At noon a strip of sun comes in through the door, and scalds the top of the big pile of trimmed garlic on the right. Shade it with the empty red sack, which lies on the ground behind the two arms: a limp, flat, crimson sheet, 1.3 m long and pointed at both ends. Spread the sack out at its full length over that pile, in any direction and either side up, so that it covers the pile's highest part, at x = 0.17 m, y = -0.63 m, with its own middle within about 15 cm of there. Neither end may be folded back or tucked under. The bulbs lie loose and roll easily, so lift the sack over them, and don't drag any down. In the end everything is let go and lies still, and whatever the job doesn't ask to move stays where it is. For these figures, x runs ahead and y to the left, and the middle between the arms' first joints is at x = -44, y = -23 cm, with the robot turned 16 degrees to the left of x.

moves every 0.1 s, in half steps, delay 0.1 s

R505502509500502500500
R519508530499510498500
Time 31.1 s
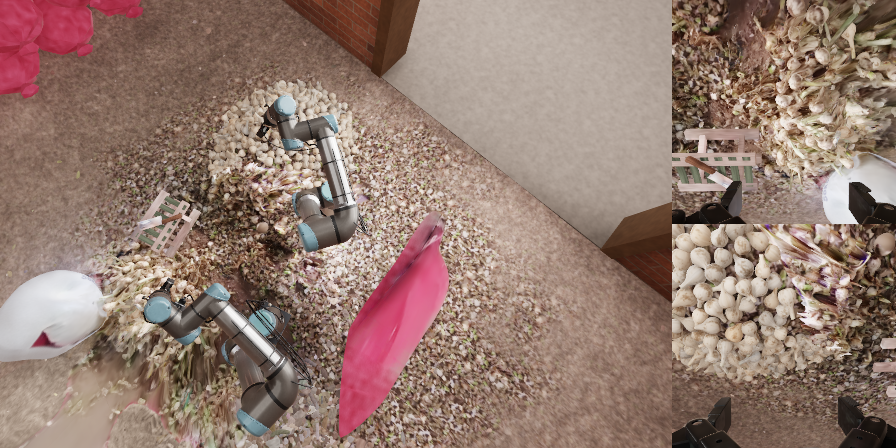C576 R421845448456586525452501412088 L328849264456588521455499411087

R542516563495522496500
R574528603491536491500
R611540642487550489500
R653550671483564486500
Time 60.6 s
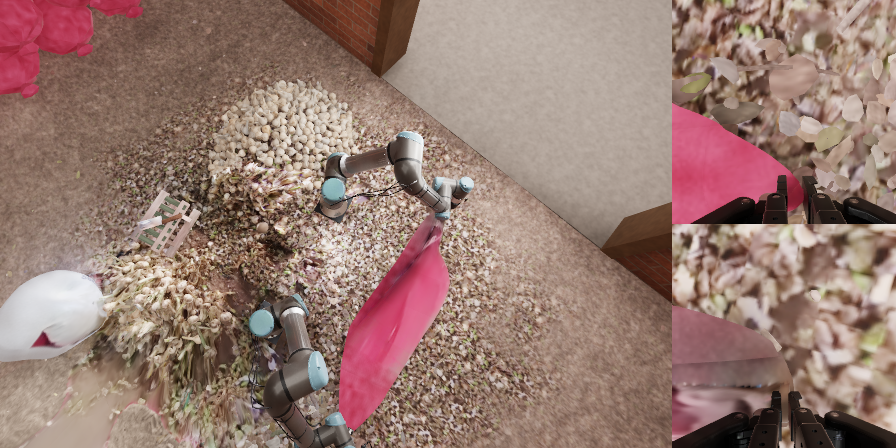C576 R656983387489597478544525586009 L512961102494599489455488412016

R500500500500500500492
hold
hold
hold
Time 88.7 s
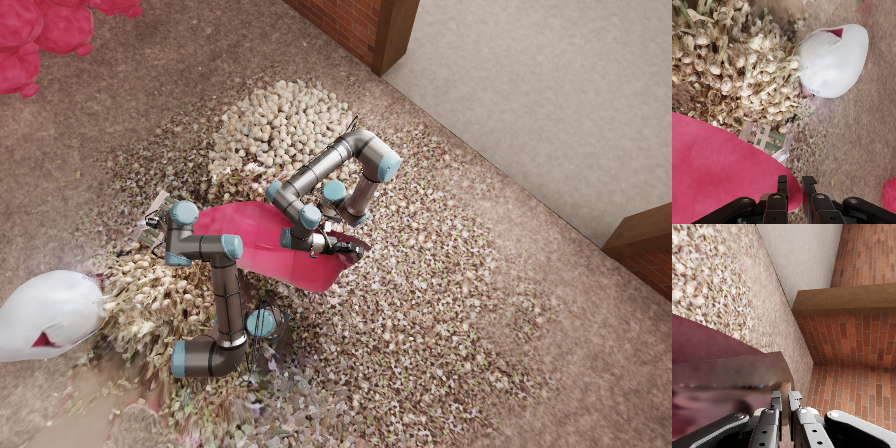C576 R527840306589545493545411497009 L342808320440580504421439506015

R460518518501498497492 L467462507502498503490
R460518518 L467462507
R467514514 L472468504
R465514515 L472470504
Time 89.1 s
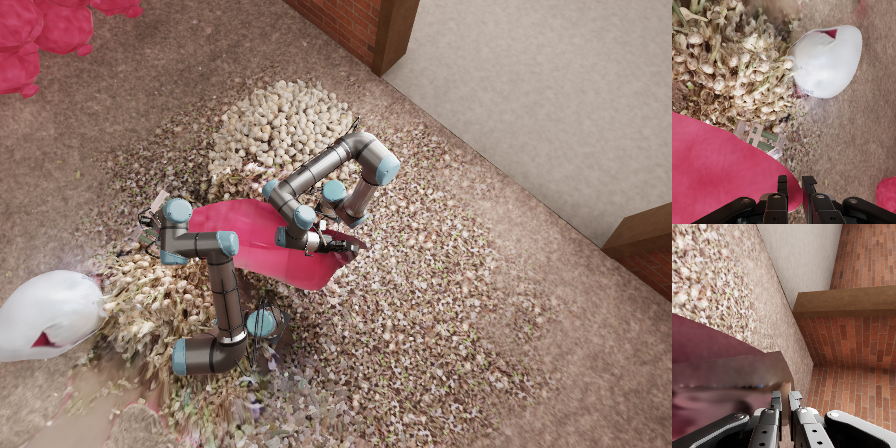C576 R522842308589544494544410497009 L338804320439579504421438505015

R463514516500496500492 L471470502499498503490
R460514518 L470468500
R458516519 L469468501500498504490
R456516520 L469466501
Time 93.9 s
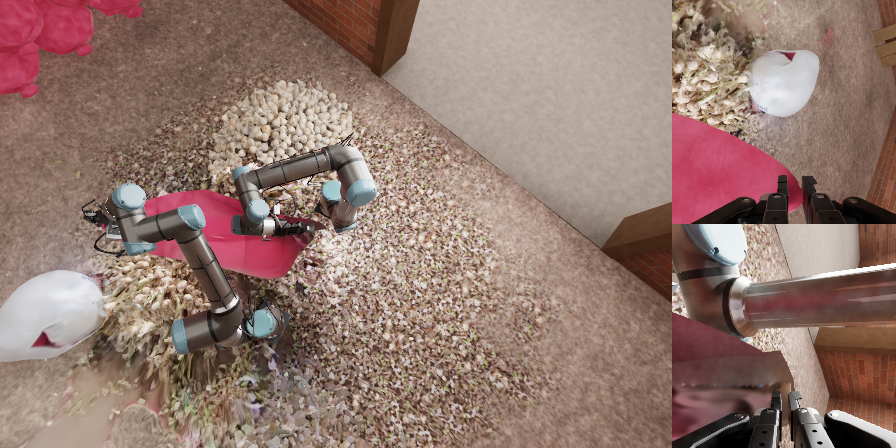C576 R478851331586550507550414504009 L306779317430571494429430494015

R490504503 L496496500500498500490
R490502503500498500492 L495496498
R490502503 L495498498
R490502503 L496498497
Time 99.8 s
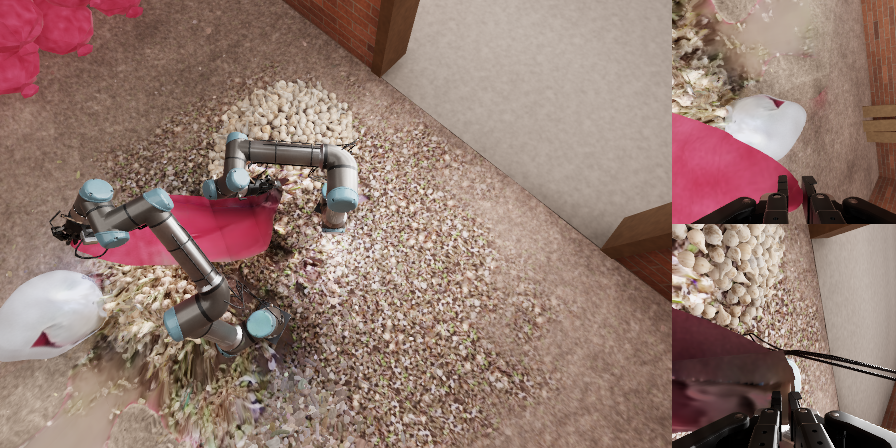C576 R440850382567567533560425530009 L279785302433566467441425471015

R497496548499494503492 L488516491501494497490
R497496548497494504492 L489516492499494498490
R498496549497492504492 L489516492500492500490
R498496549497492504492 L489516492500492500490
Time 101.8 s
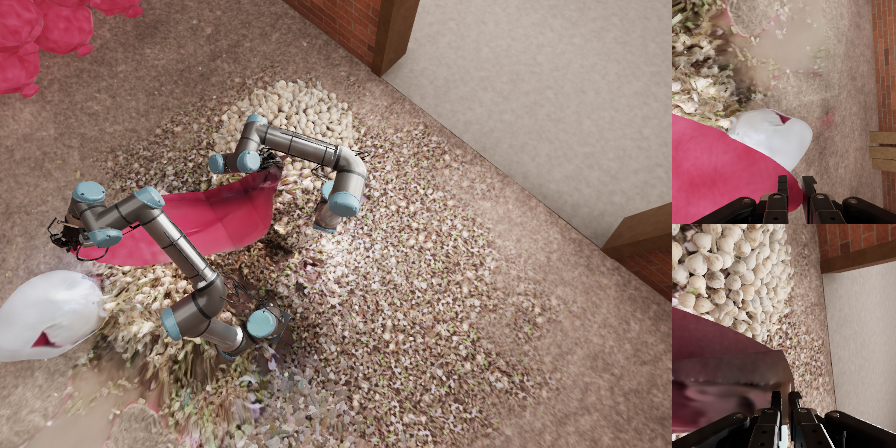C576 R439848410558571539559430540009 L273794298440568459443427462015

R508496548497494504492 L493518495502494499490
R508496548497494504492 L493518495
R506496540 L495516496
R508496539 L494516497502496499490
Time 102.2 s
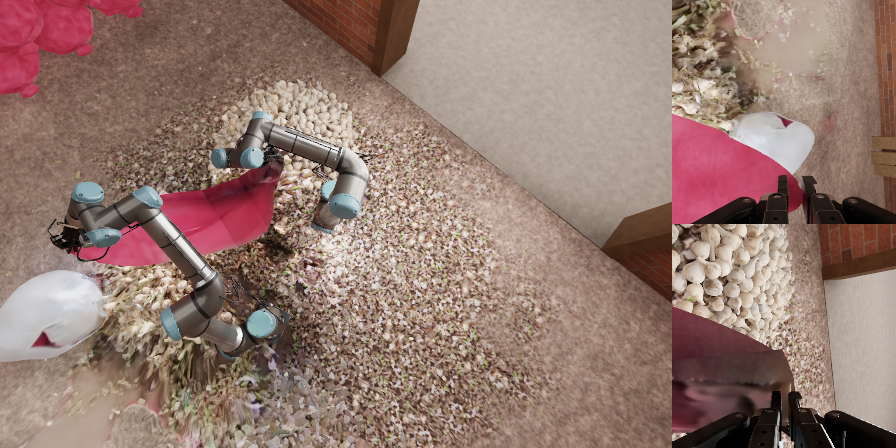C576 R440848415556572540559431542009 L273795297441569458444428460015

R508496539 L495514496
R510496543499496503492 L494512494502496499490
R511496544 L494514494501494497490
R510496547499496503492 L494514494501494497490
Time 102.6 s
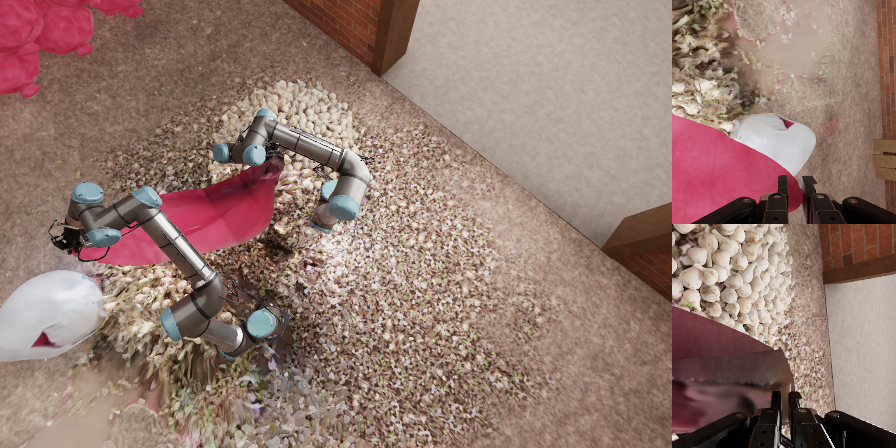C576 R440847420555573541559431543009 L272797297442569458444428459015

R510496547499496503492 L495516496501494497490
R510496547497494502492 L495516496
R511496549497494502492 L495516496503496498490
R510496538 L495514496
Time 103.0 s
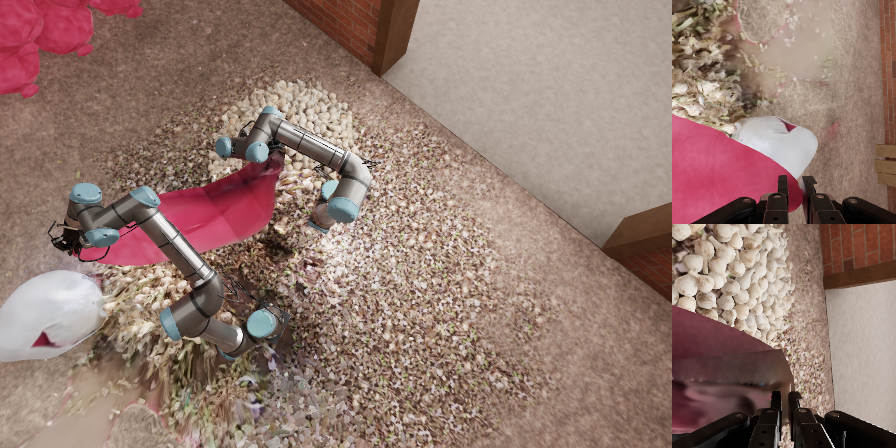C576 R442847427554574541559432545009 L271799296444570456444429458015

R511496540 L495514498
R512496539499496503492 L495512496502496499490
R513496541 L495512496
R515496544 L495514496501496497490
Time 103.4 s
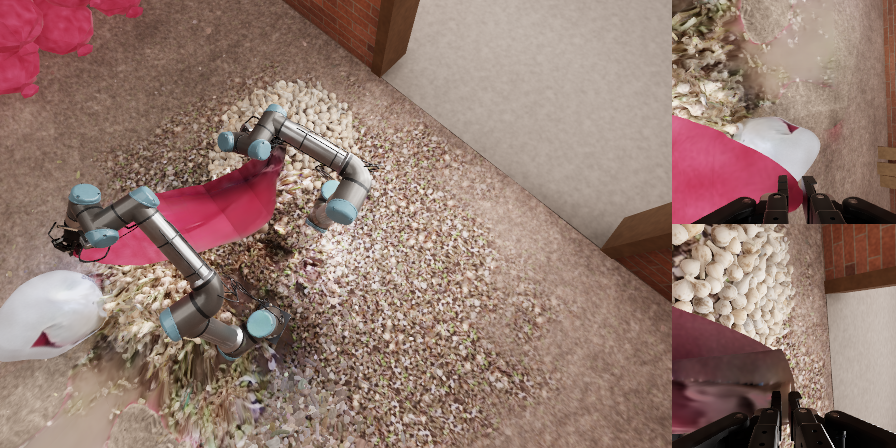C576 R442846431553574541558433546009 L271800295444571456444429456015

R514496545499496503492 L496516497
R515498547 L495518498501496497490
R515498547497496504492 L496516497
R515496547 L495518498503496496490
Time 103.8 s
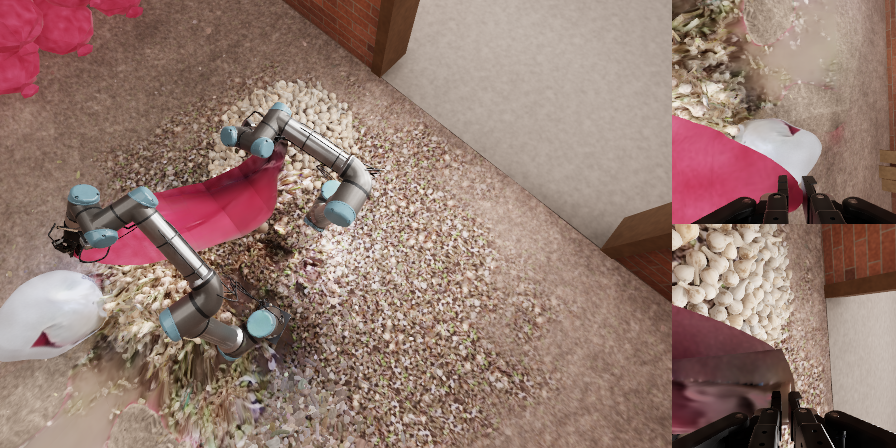C576 R444846436551575542558434547009 L270802295446571456444430455015

R512496539 L496514497
R514496538 L495514498
R514496538498498501492 L496514500
R515498540498496501492 L496514500502496499490
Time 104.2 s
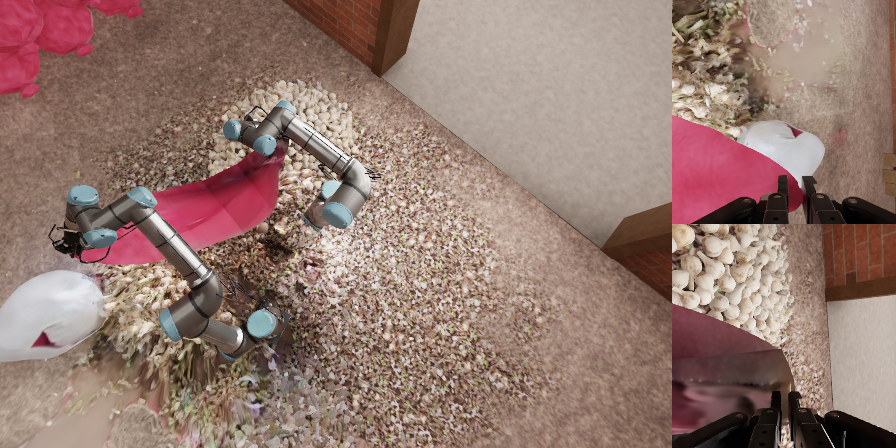C576 R445845442550576542558435548009 L270804295447572456444431454015

R516498541 L496514500
R515498544497496504492 L497514499
R516496546 L496516500502496499490
R516496546 L496516500
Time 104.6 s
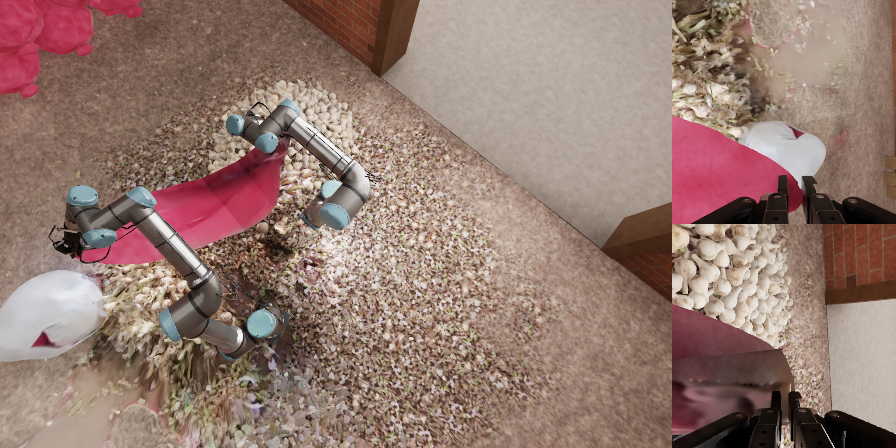C576 R447845447549577542558436550009 L269805295448573455445431453015

R516496546497498504492 L495516498503496496490
R513498536 L497514499
R515498535 L497514499
R516498537497498504492 L497512499
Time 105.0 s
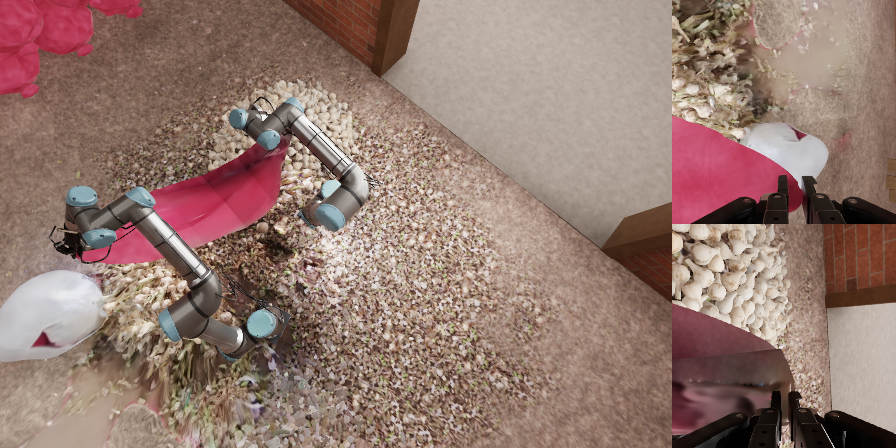C576 R449845452548577542558437551009 L269807294449573455445432452015

R517498539 L497512499502498499490
R519498542497496504492 L497514502
R517498543 L497514502503498498490
R517498543 L498512501
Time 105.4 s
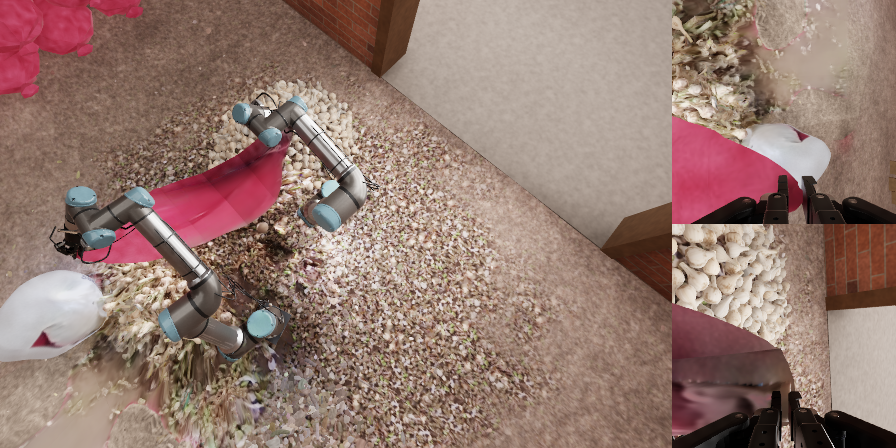C576 R451844457546578541559438552009 L268808294450574455444433451015

R518498545 L497512499503498498490
R518498545498498501492 L497512499
R515498535 L497510499501498497490
R515498535497498502492 L498510501
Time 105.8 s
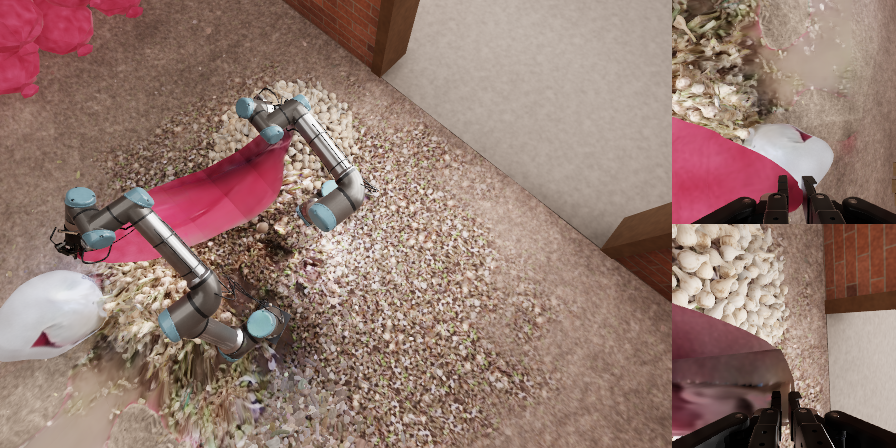C576 R453844463545579541559438553009 L268810294451575456444434450015

R516500537 L498512501501498497490
R517500539497498504492 L499512503
R517498543 L499514503503498498490
R517500543497498504492 L499514503
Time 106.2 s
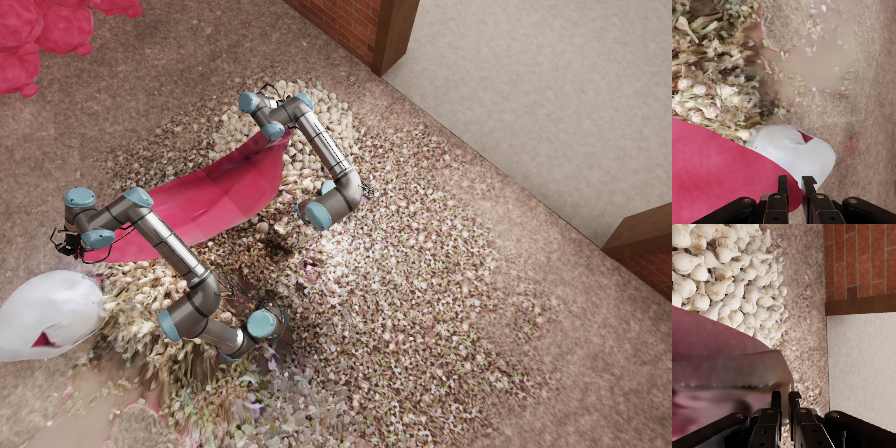C576 R455844467545580541559439554009 L268811294452575455444434449015

R518500545 L497514504503496498490
R518500545 L499514503
R520498544497498504492 L499512503
R516498537 L499512503
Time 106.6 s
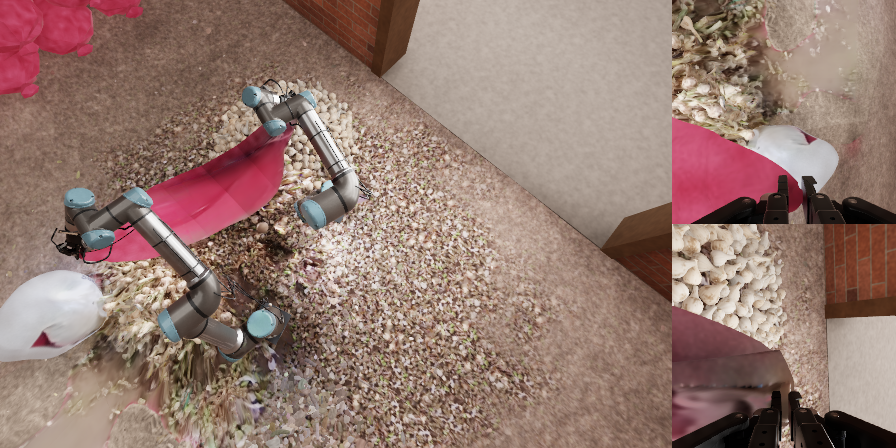C576 R457843473543580541559441555009 L268812295453576456444435448015

R516498537 L499512503501498497490
R516498537499498503492 L500512504
R517498539498498501492 L500514504
R519498542497498502492 L500512504503498496490
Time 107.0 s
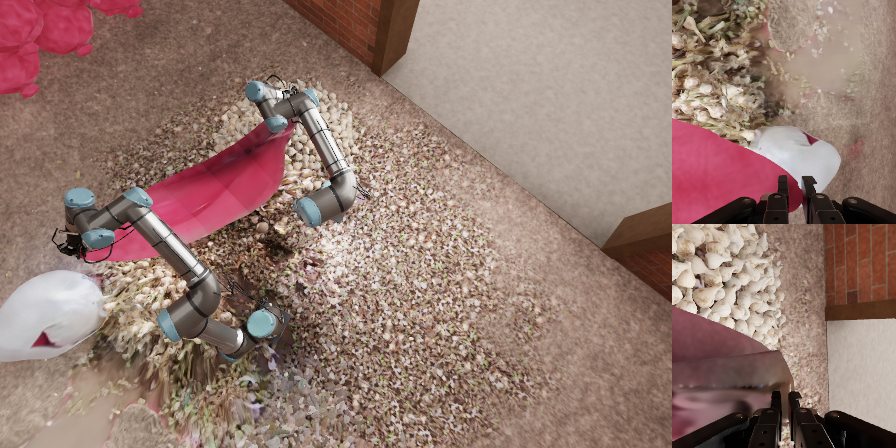C576 R459843477542581540559442556009 L268814295454577456444436447015

R519498542 L500512504
R518498545497498504492 L499514507
R518498545 L499514507
R518498545 L499514507503498498490
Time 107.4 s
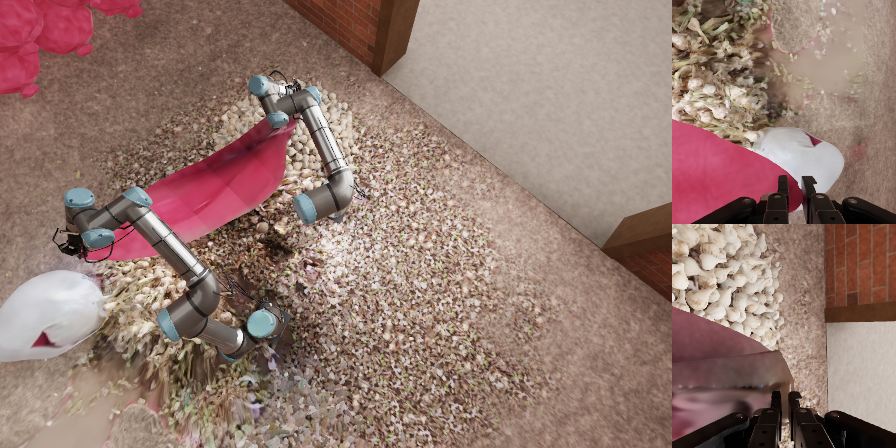C576 R462843483541582539559443557009 L268815296455578456444437446015

R516498537499498503492 L500512504
R516498537 L501512506
R516498537499498503492 L501514506
R518498540 L502514508
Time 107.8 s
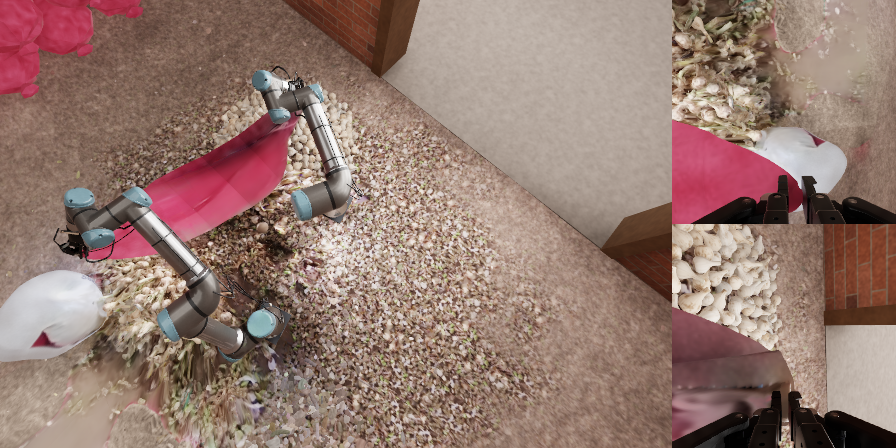C576 R464843488541583539559444557009 L268816296456578456444438445015

R519500542497498504492 L502514508502498499490
R518500545 L503514510
R518500545 L505512509
R518498545497498502492 L505514509503498498490
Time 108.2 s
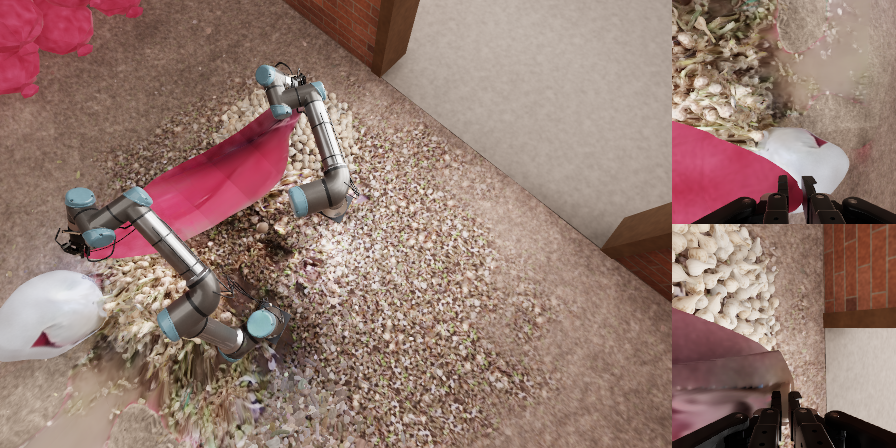C576 R466843493539583539559445558009 L268818297456579456444438445015

R518498545 L505514509
R516498537 L505510509
R516500537 L505510509
R516500537499498503492 L506510510
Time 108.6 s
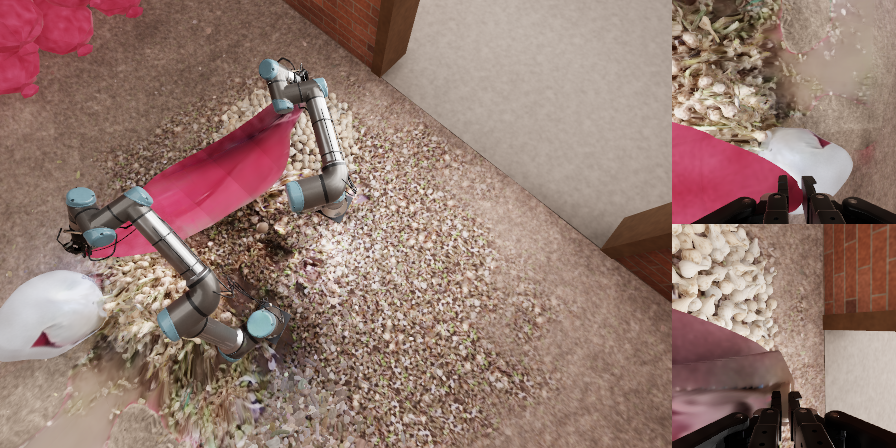C576 R468843498539584538559446559009 L268820298457579457444439444015

R517500539 L507510512
R519500542 L507512512502498499490
R518500545497498504492 L507512512
R518500545 L507512512
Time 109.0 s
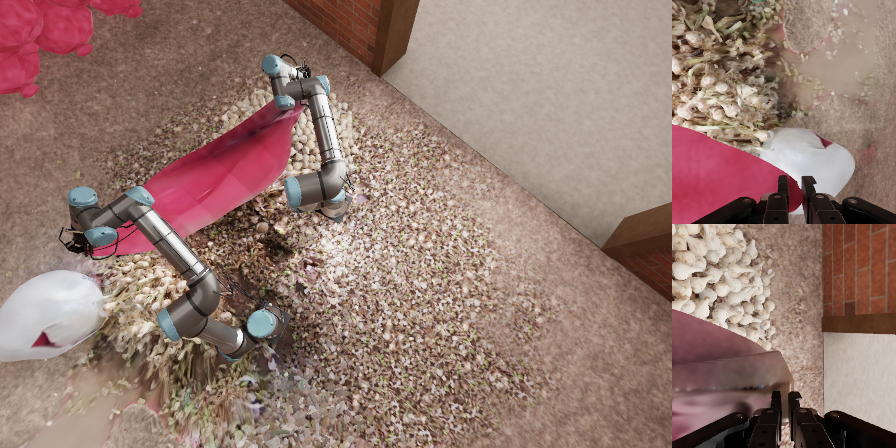C576 R470843503538584538559446560009 L269821299458580457444440443015

R518500545 L507514512501498497490
R518500545 L508516514
R516500537 L505514513
R516500537499498503492 L507514512
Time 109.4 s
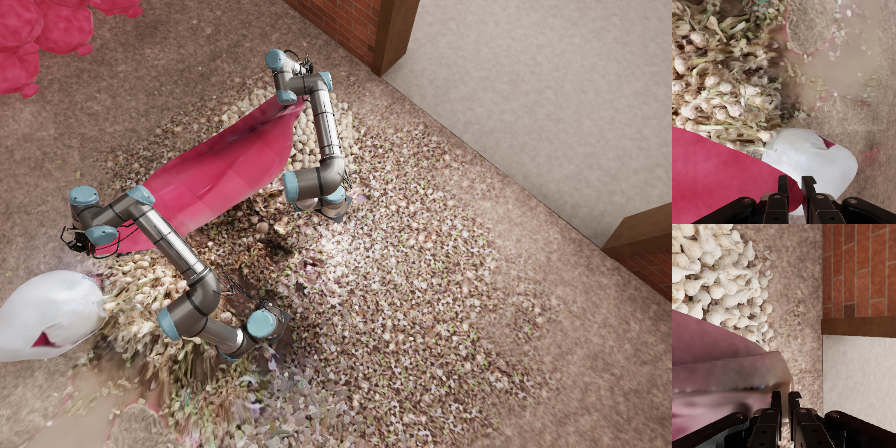C576 R473843508537585537560447561009 L270822300458580457444440442015

R514502538 L508514514502500499490
R516502541 L509516516
R517502543497498504492 L510516517503500498490
R518502545 L510514517
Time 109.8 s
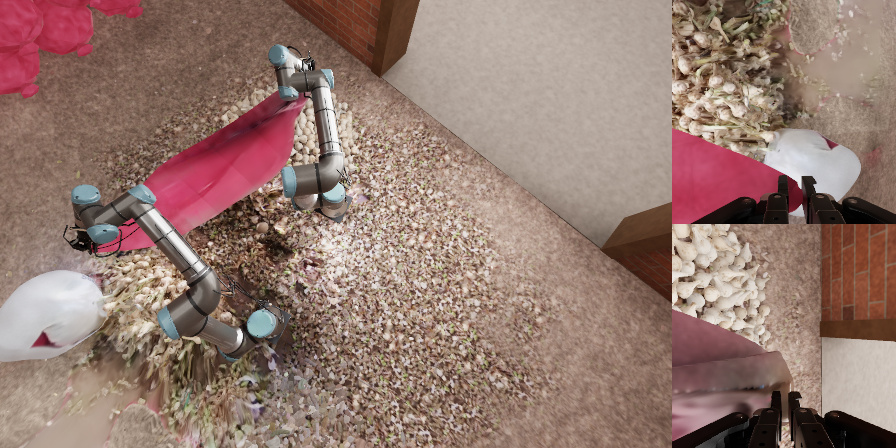C576 R475843513536585537560448561009 L270824302459581457444441442015

R518502545 L511514516
R518502545 L511514516
R516502546498498501492 L511514516502498499490
R514502538 L510510513
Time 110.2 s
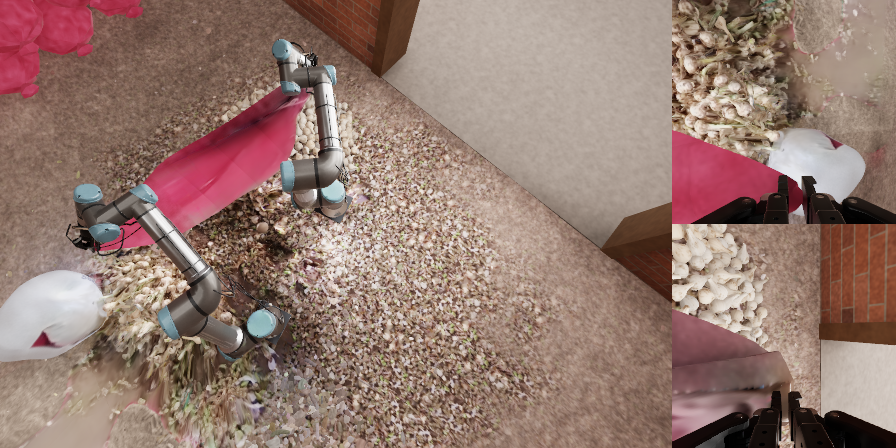C576 R477844518535586537560449562009 L271826304460581458444442442015

R514502538 L511512515
R514504538499498503492 L511514516
R513504541 L513516520
R515504544 L514518522502498499490
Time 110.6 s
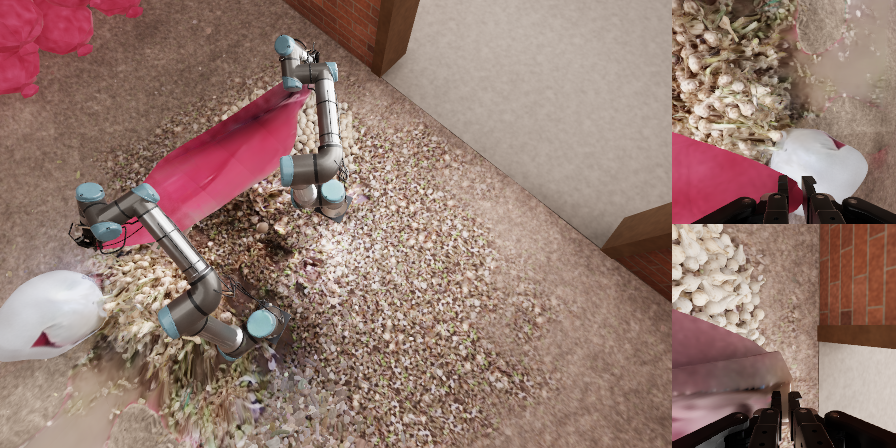C576 R479844523534587536560450563009 L273828306460581458444442441015

R515504544499498503492 L514516522
R516504546 L514516522
R516504546497498502492 L514516522
R516504546 L514518522
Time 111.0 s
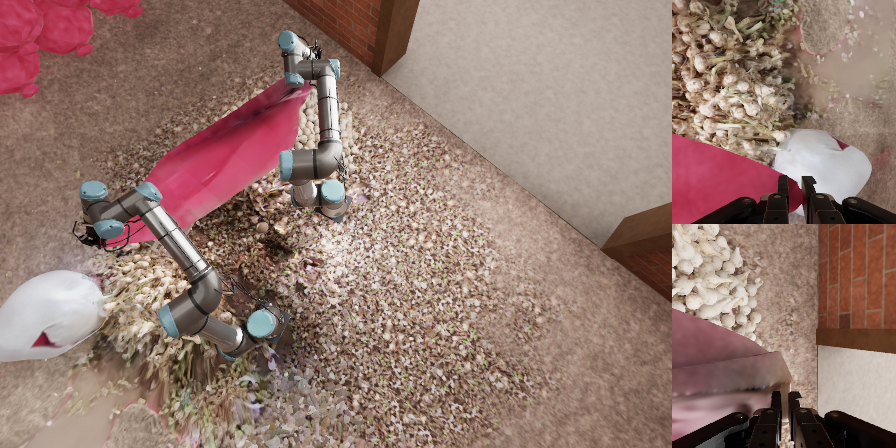C576 R481845528534587536560451563009 L274829308461582458444442440015

R512504539 L511514519
R512504537 L513514520
R512506539 L514514522502498499490
R513506541499498503492 L517514523
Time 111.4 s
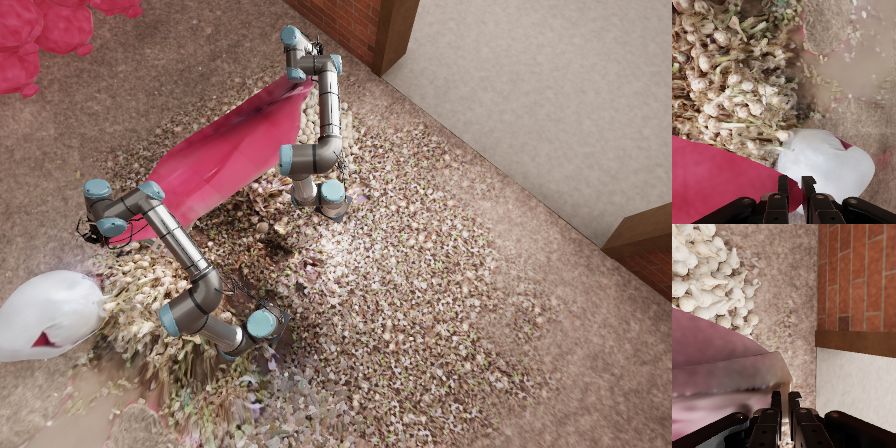C576 R483845533533588535559452564009 L275831310461582458444443440015

R515506544 L518516524
R514506545 L519518526
R515506547 L517520527
R515506547499498503492 L517520527
